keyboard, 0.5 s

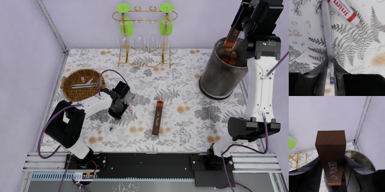R 373 456 619, 20 15 97, 98 2 -21, 34. L -147 929 401, 11 98 16, 84 -1 -55, 10. Camera 943, 0 86 50, 100 1 0

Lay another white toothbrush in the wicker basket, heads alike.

R> d10 f52 s4 k4 e1 x10 L> x10
